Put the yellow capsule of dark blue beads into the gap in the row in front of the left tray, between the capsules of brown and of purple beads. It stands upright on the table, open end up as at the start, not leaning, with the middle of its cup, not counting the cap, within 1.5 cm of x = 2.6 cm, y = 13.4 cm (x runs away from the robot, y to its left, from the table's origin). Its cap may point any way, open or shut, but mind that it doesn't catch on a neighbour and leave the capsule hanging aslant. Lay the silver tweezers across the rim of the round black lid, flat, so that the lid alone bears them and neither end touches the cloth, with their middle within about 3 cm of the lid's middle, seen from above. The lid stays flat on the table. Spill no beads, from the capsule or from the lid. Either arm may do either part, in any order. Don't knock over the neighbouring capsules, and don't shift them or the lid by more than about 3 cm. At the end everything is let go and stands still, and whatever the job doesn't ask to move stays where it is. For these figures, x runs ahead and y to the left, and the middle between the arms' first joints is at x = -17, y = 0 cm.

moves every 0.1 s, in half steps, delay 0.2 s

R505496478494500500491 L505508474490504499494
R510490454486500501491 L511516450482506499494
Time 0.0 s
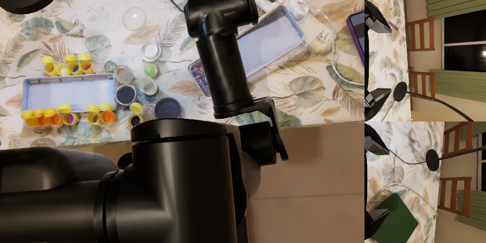C577 R478680381483560579598499522106e499643257 L363645377507527596600499493106e360645241

R515486443484500501479 L511518436478508499487
R517486441484500501484e531496484 L516522431476508497490e457492470
R517488441482500501490e533496486 L513518433478508497493e455490472
R523488441482502499485 L507522432478508501489
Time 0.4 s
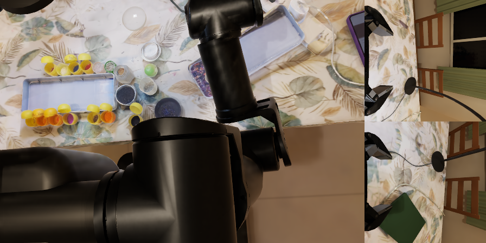C577 R479678369482569570597503522085e501643254 L367649364514541590599494487093e357644237

R519486443484504501487 L512522430476508499491
R515488443484504503491 L513520433476508497493
R513490441484504503487 L513516435478508497490
R515490441484506501489e522496491 L515518435476508497492e488496491
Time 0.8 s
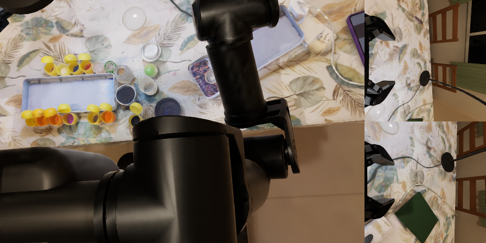C577 R483676357483577561598507520071e505643252 L370654350520556581598491483083e353644234

R513492441484506501492e556486493 L515518435476506497494e490498495
R529494437482508499490 L509518436478506499490
R534496430478510499491e567478487 L515518437478506497491
R532498428478510499494e555482483 L515520437476506497494
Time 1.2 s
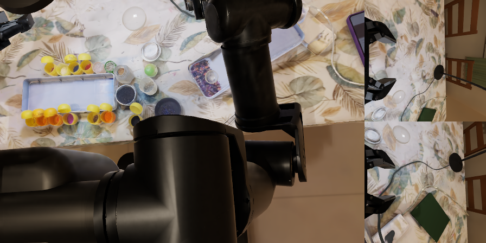C577 R483675347483582554598510516059e509642251 L373657338525567570597485479074e350643233

R532500426478512499493e537488476 L506526430472506501492e426472490
R528504427478514499494 L510528422470506498493e436472489
R521506435480512501495 L512528425470506498495e449476485
R515508437482512501500e560472461 L516532429472506501492
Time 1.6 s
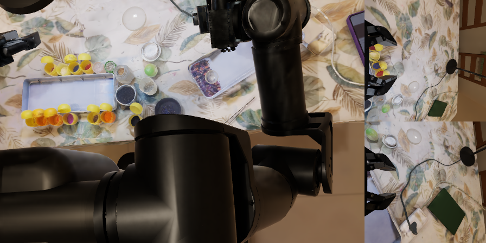C577 R488674333487589543599511507049e518638247 L378660325530576557595479477062e342640232

R517510435482512497500e572464456 L521528433474508501493
R518512429480510495500 L526528431474508501495e433456487
R513512433480510497500 L525526433476510503495e426448494
R511512436482512499500e546466460 L530526427474512505500
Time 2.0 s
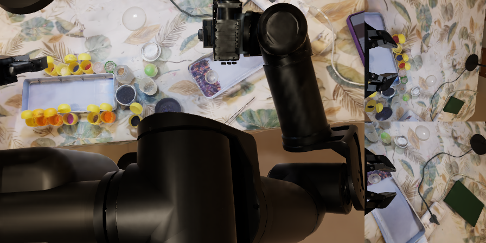C577 R491675320490594531599512495047e528633238 L383665310533586539594474477054e331633230

R511510438484514499500e550460460 L532524432476510505500
R515512435482512495500 L535522438478512507500
R511512434482514497500 L541520440478514509500e468472540
R509510444486514499500e530466465 L539518448480514509500e470472547
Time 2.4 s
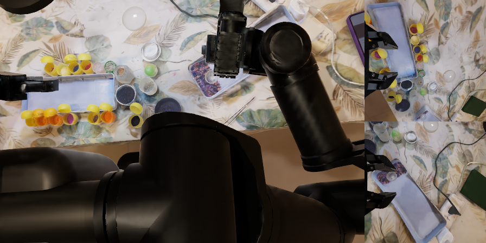C577 R493676308494598521598510483047e535627231 L390670296532593521593473475051e323627233

R509512446486518501500e536460466 L539518450481518513500
R513514441484518497500 L549518450481518513500
R509512448486514499500 L544512462484516509500e507498556
R504510454488518501500e519470471 L548512464485518511500e515498569
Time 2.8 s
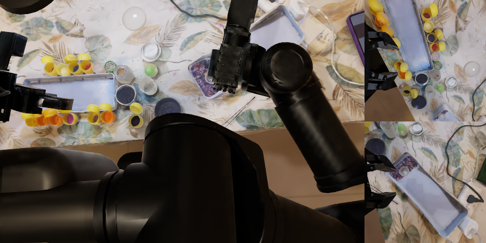C577 R495678298496599512595507470047e539622224 L398673286525597504592477468051e322625243

R506512454488524499500e522464467 L550514466485522517500
R506512460490514497500 L543510474489518511500
R504514466492518500500 L543510486493522516500e521468607
R504516468494528500500e506480470 L557512485489526519500e545458640
